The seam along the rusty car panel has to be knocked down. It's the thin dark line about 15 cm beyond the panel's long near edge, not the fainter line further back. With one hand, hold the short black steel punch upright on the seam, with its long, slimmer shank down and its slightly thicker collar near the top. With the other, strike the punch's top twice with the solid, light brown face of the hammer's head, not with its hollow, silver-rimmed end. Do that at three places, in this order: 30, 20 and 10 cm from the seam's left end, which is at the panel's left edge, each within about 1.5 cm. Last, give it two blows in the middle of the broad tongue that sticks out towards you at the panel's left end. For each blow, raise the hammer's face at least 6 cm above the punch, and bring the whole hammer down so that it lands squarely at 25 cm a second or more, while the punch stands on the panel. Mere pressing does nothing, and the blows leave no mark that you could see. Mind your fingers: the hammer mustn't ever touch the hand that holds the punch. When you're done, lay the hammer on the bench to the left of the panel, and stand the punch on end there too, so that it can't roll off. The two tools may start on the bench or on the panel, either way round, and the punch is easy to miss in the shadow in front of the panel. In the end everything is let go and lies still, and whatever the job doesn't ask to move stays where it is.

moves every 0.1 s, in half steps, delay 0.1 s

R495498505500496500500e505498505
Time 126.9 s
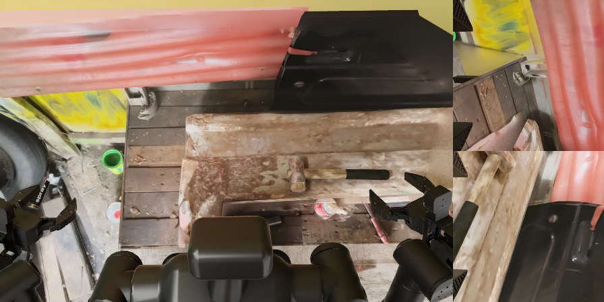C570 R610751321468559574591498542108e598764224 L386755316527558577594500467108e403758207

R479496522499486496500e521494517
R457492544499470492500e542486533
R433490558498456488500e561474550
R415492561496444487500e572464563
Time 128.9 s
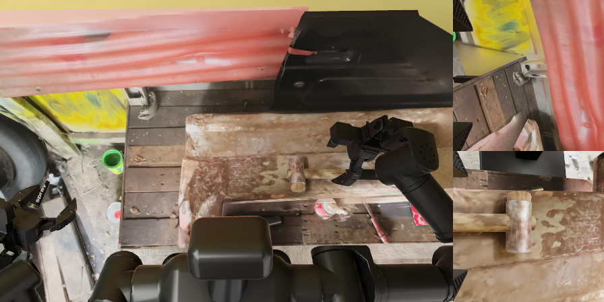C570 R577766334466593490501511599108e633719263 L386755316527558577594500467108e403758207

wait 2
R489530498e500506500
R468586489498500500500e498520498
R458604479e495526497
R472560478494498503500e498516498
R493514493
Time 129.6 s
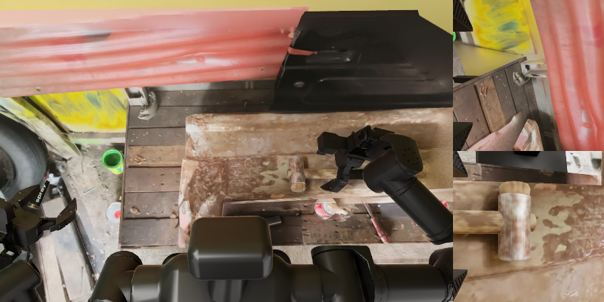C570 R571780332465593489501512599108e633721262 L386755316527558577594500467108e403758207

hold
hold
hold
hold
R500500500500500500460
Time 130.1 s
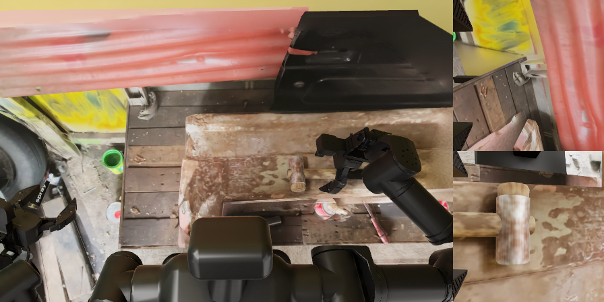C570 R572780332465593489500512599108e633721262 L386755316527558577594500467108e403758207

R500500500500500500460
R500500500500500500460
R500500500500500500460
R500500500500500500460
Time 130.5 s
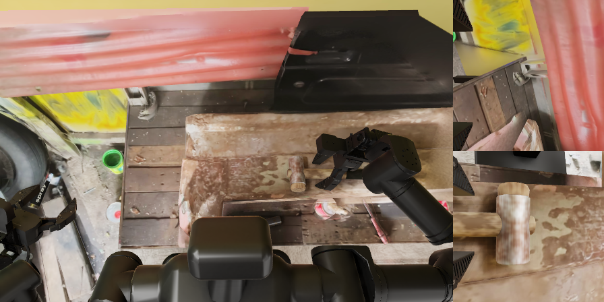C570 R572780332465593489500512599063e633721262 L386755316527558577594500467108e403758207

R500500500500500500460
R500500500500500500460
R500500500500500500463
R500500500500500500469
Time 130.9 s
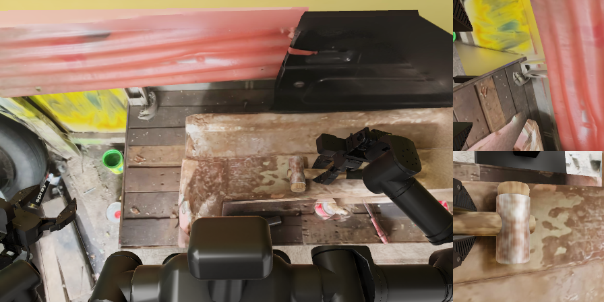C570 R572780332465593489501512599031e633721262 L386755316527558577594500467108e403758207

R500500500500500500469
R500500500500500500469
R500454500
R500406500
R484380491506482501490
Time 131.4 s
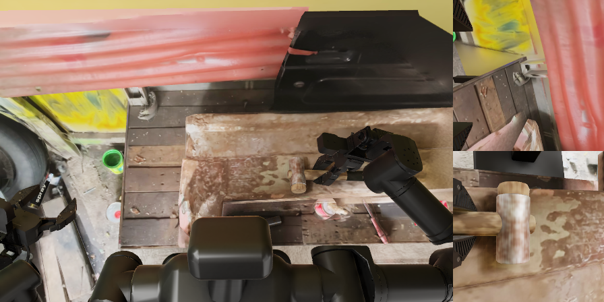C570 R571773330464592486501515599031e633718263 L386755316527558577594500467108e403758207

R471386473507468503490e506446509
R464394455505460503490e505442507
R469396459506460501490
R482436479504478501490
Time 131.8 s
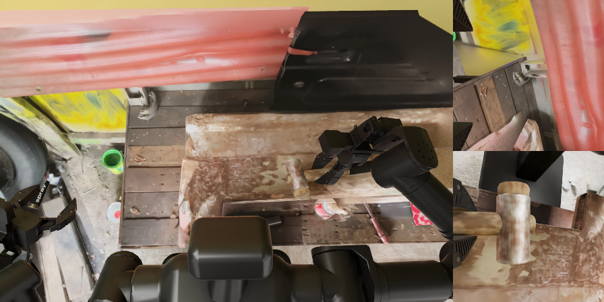C570 R564752322466591479475513596031e634710265 L386755316527558577594500467108e403758207

R496474499504494499490
R501496504
R501496504
R501496504
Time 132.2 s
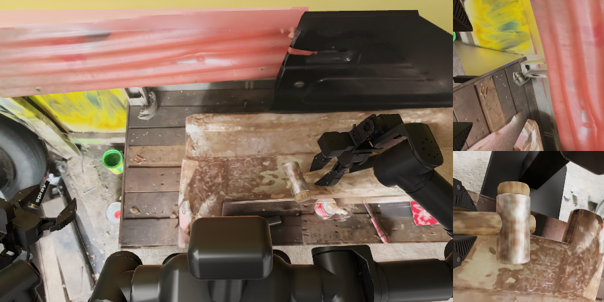C570 R564749322466592479472512595031e634706265 L386755316527558577594500467108e403758207

R501496504
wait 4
Re500506500
R498500502501500504490e500512498
R493504505499500508490e500520498
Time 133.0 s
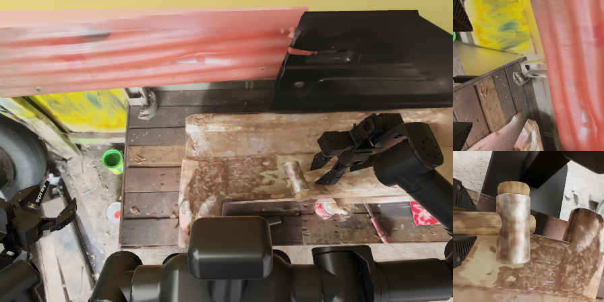C570 R564748322466592480472511595031e634707266 L386755316527558577594500467108e403758207

R489508508500500512490e500530500
R484508513501500516490e498540502
R476508516499498520490e495548505
R469510518500496524490e490554514
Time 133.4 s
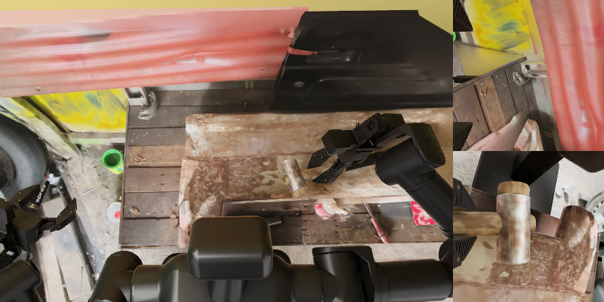C570 R561750324457588479471509595031e633714266 L386755316527558577594500467108e403758207

R459510521500494526490e487560518
R447510521500490526490e481562530
R433506522501486528490e475562541
R421504522501480528490e466560552
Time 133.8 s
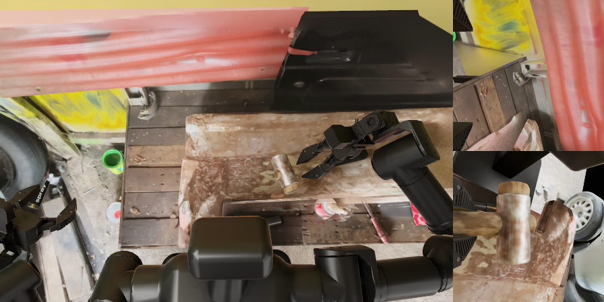C570 R552752329443578476464502593031e629725271 L386755316527558577594500467108e403758207

R408502520503476528490e460556562
R395498514504472526490e451550571
R386494508506468521490e445540581
R378490501507462519490e438526590
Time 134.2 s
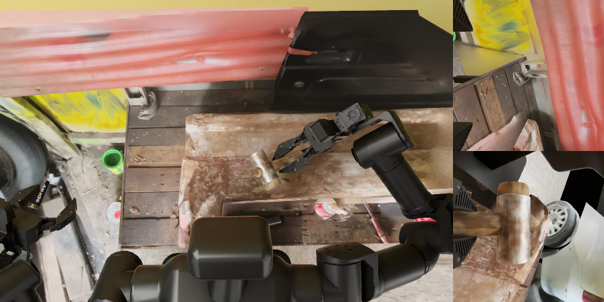C570 R533752332435568467449493586031e621734283 L386755316527558577594500467108e403758207

R375488493509460515490e431512595
R376488485510458508490e427498596
R378492476511456504490e421484597
R385496469514454500490e420470591
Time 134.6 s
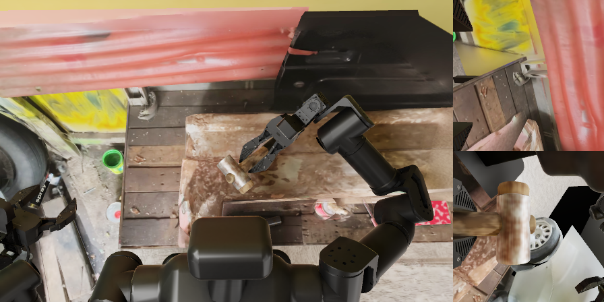C570 R509751330440565453429484568031e608735300 L386755316527558577594500467108e403758207

R397502465515456493490e419458585
R408508463518458489490e420448579
R423516465520460484490e422440568
R437522466519462482490e425434560
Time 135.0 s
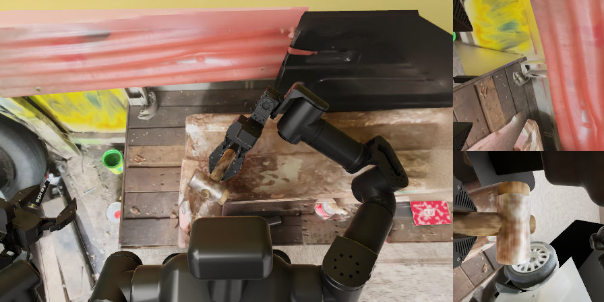C570 R492753323459573446412483544031e593728315 L386755316527558577594500467108e403758207

R453528474521466480490e429430549
R468530481521470478490e436432539
R480530487520474476490e440434531
R489528494519478479490e447438523
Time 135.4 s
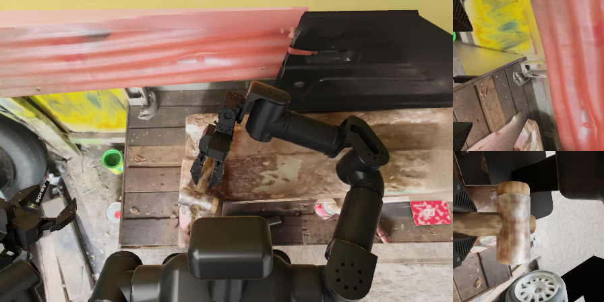C570 R484758319480584449403491523031e581717323 L386755316527558577594500467108e403758207

R496526499517480481490e456446516
R503522504515486483490e465454510
R505518503512490486490e475464506
R505510505508494490490e485476505
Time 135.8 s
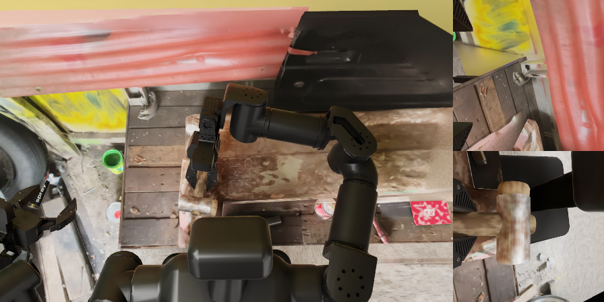C570 R484762319493589455401499513031e574709326 L386755316527558577594500467108e403758207

R503506504505496495490e490486502
hold
hold
hold
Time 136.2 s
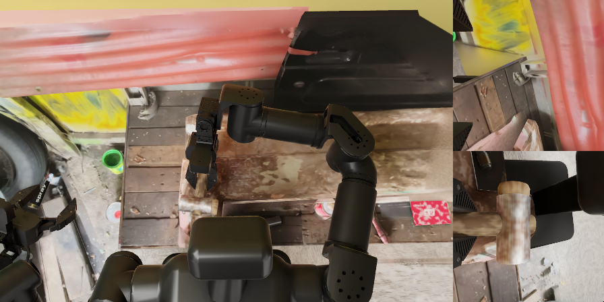C570 R484763319494590456401500512031e572707326 L386755316527558577594500467108e403758207

hold
hold
hold
R500534502e496514501
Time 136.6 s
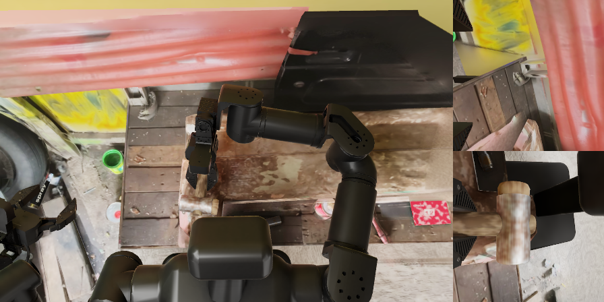C570 R484763320495590457401500512031e572708326 L386755316527558577594500467108e403758207

R500598500498500498490e490546500
R503620495493500495490e487556498
R506574489493498495490e491534497
R501518494
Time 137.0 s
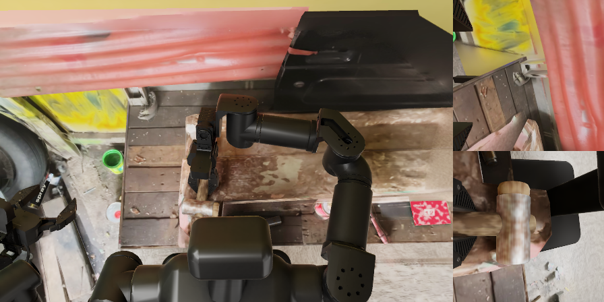C570 R484780320497590456401502511031e571713326 L386755316527558577594500467108e403758207

hold
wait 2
R500502498500500500524
R500502498500500500524
R502502498500500500521
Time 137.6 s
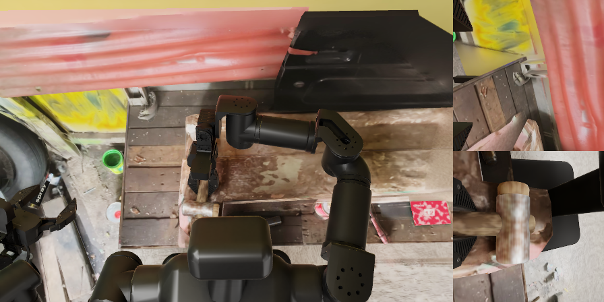C570 R484779319497590456401502511044e570714326 L386755316527558577594500467108e403758207

R502502500500500500509
hold
hold
hold
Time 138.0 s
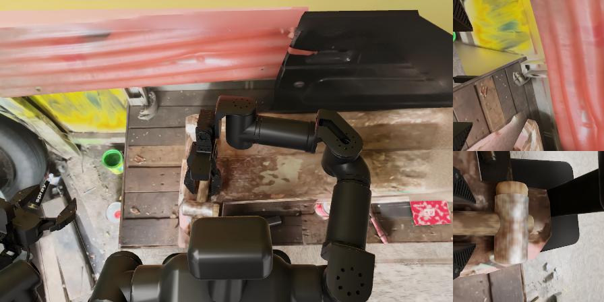C570 R484780319497590456401501511053e570713326 L386755316527558577594500467108e403758207

hold
R502460522
R503416542
R496432537
R494474515e496470503
Re498482500
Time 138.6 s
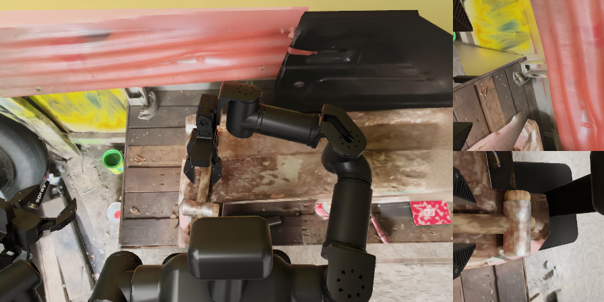C570 R484769324496589455401501511053e570709326 L386755316527558577594500467108e403758207

hold
hold
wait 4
R499498496498502500500e504498499
R496494489492510503500e516496497
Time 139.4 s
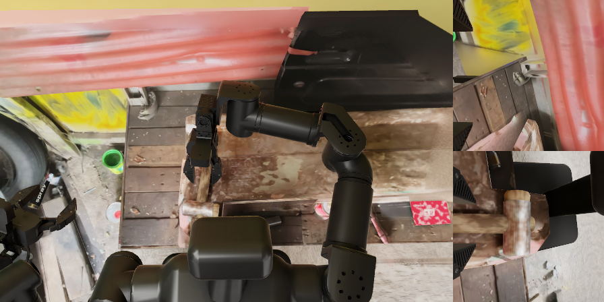C570 R484769324496589455401501511053e571707326 L386755316527558577594500467108e403758207

R491488481487522508500e532496495
R492482479482532511500e549494492
R492476475476540514500e562492485
R494474477472548513500e572490482
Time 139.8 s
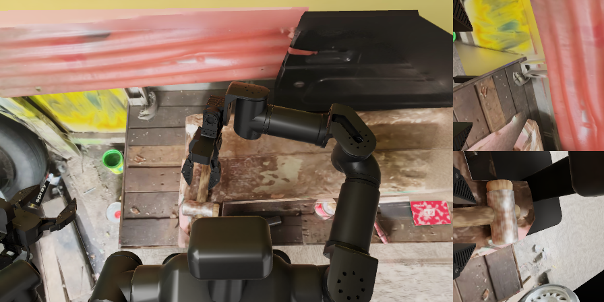C570 R481765320478581446406496533053e578706324 L386755316527558577594500467108e403758207

R499474480469554511500e579490474
R507480485469560507500e586490467
R520490488467564500500e590490458
R534502486468564493500e589492450
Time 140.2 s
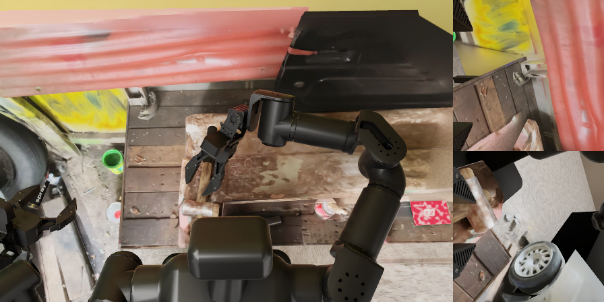C570 R481760317449566445429504570053e594705318 L386755316527558577594500467108e403758207

R548514482470564489500e588492444
R562526471471562483500e586494436
R576540458472556476500e580496433
R583546441473548472500e571498431
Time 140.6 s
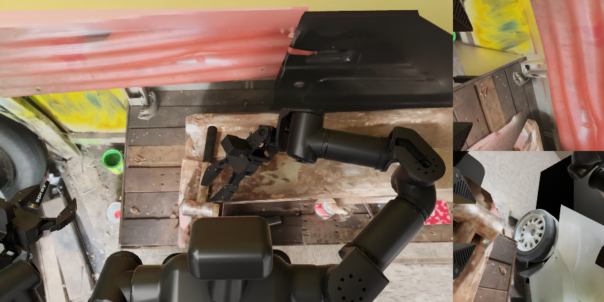C570 R491765312434563458468527591053e611703306 L386755316527558577594500467108e403758207

R587548426475540470500e563500430
R587544416478530469500e553502432
R584540410481524471500e546502435
R573532414486518476500e538504441
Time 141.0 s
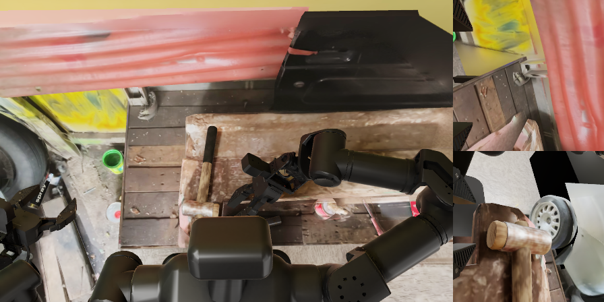C570 R509775296439570463498546589053e622704294 L386755316527558577594500467108e403758207

R560524423488512480500e530504450
R544514440491506485500e520504464
R528508465494502491500e510502478
R512502486e505500491
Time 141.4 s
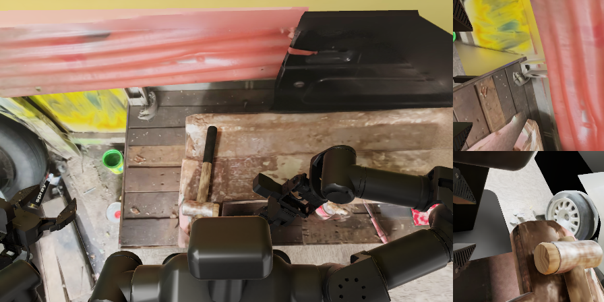C570 R518778284445574461509552585053e626704286 L386755316527558577594500467108e403758207

hold
hold
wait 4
R500506500e500500502
R502516500503500495500e494500511
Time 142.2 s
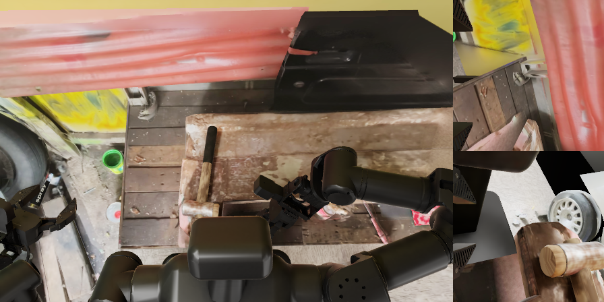C570 R518779283446574461509552585053e626704287 L386755316527558577594500467108e403758207

R502532500508498488500e484500527
R504546497509494484500e473498545
R509560494511490480500e465498557
R514568498516490475500e456498562
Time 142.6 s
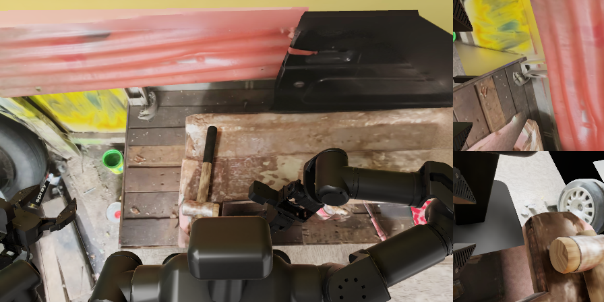C570 R520788284455583466512543589053e622704293 L386755316527558577594500467108e403758207

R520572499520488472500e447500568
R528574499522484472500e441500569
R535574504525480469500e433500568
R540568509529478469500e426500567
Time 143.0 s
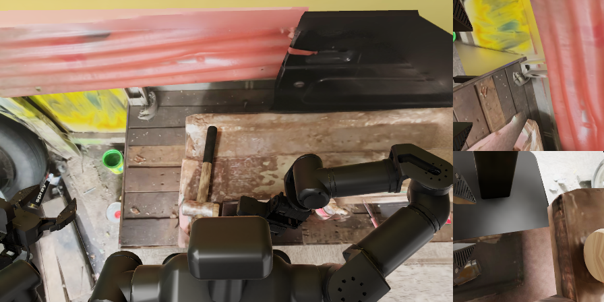C570 R525802286476595479510524597053e611704306 L386755316527558577594500467108e403758207

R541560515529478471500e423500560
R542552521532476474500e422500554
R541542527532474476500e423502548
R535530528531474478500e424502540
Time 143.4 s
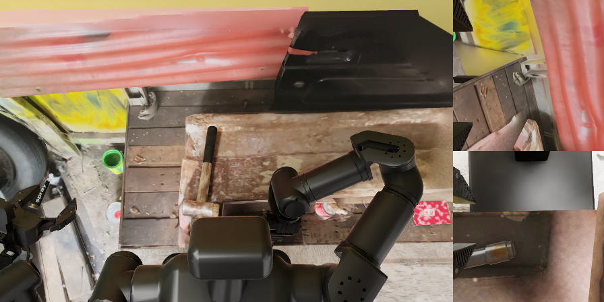C570 R534813292496600501497499600053e596704317 L386755316527558577594500467108e403758207

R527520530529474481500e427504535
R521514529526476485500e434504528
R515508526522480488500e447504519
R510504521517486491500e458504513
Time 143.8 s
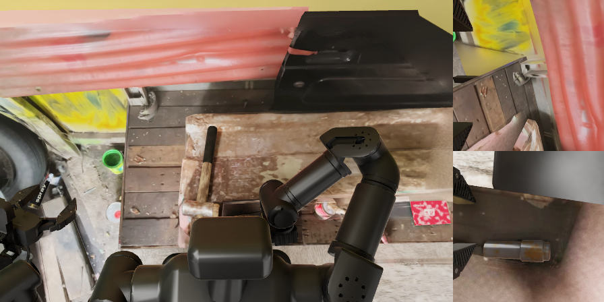C570 R538815299505597522480480596053e584704323 L386755316527558577594500467108e403758207

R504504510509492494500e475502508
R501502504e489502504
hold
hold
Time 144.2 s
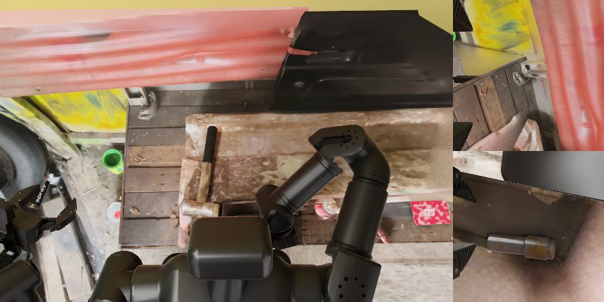C570 R539816300507596526476477594053e580705324 L386755316527558577594500467108e403758207

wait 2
R494506503501500504500e504502499
R484516511502502510500e508504499
R475530519503504516500e510508496
R466538526506504521500e511512496
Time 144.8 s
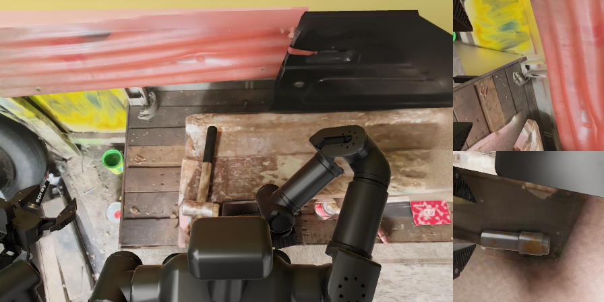C570 R535819302500596527478473594053e581705324 L386755316527558577594500467108e403758207

R462540527506504523500e513514496
R461538521502502524500e513514496
R464532514502498522500e515510495
R473522509501498518500e513508496
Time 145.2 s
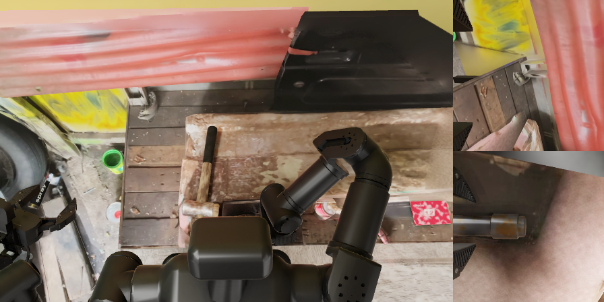C570 R525826308483593531483466593053e583707323 L386755316527558577594500467108e403758207

R484514501500498510500e510506496
R500500500500500500500
R500500500500500500500
R502496502
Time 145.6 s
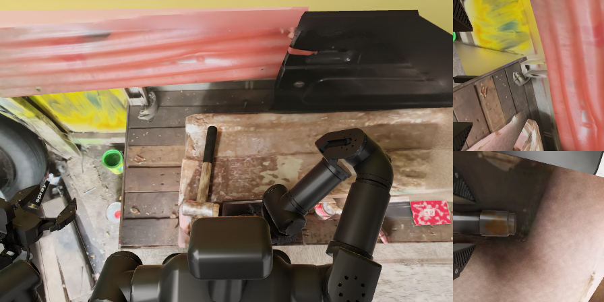C570 R524826308479593531483465592053e584708323 L386755316527558577594500467108e403758207

R504494499
R504496499
hold
hold
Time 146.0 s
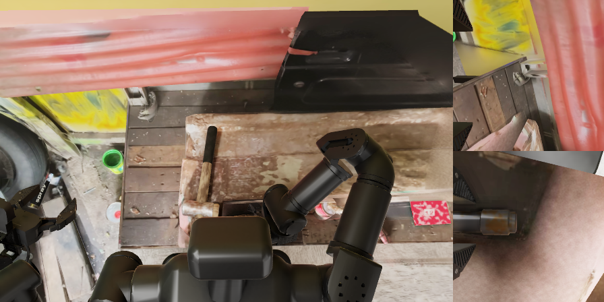C570 R524826308479593531484465592053e585707323 L386755316527558577594500467108e403758207

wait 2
R500502498
R500502498500500500460
R500502500500500500460
R500500500500500500460
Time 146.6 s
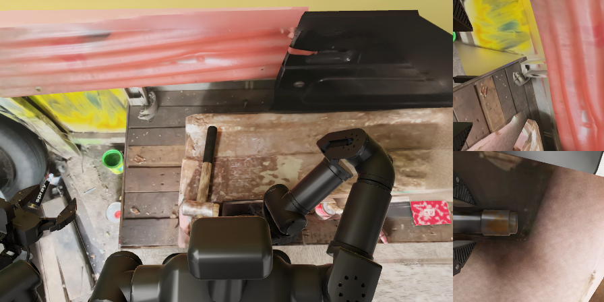C570 R524826308479593531484465592032e585707323 L386755316527558577594500467108e403758207

R498500500500500500468
R498500500500500500468
R500500500500500500468
R518486489496500501490
R539470477490500500490
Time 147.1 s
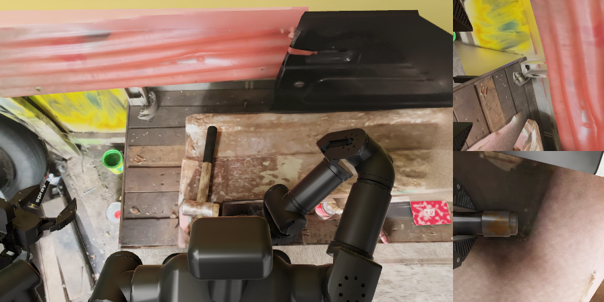C570 R525825307479593530483466593032e586706322 L386755316527558577594500467108e403758207

R530476485494500499490
R508488501
R498496502
hold
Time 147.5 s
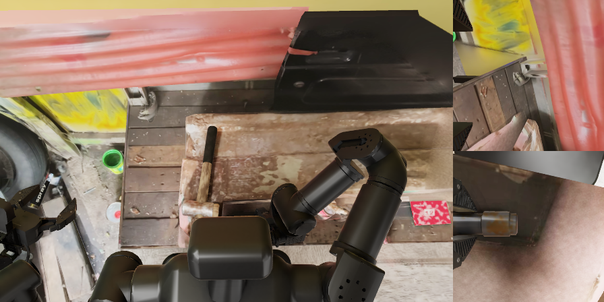C570 R529822305480594527483469594032e591702320 L386755316527558577594500467108e403758207

hold
R509500494498498500490
R519502491496496501490
R528504487496494499490
R526502487496494499490
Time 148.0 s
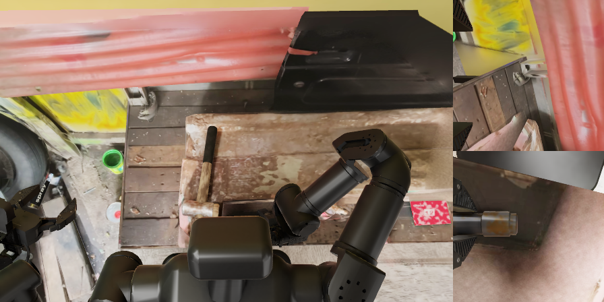C570 R532823303479595525480471594032e593701319 L386755316527558577594500467108e403758207

R524502486496496499490
R522502488496496501490
R515502491
R515502493498498498490
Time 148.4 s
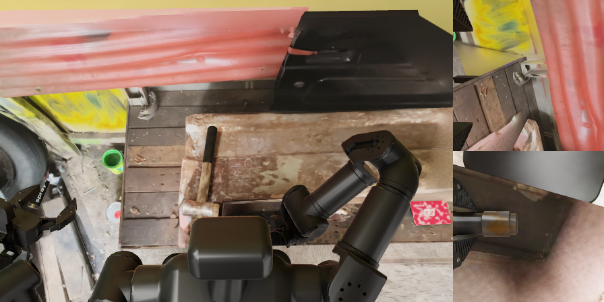C570 R536823301479595522477473594032e597699317 L386755316527558577594500467108e403758207

R513504492
R513504492498498500490
R513504492
R511502492498498500490
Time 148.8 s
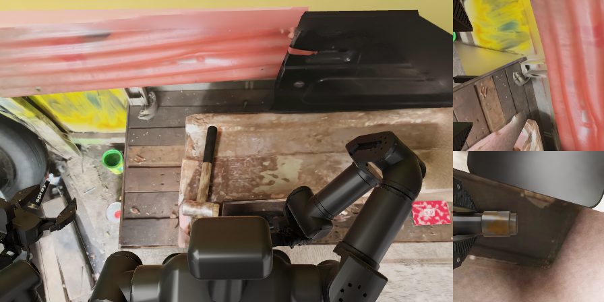C570 R539824300479595521475474593032e598698316 L386755316527558577594500467108e403758207

R511502492498498498490
R509502494498498498490
R507502495
R507502495498498500490
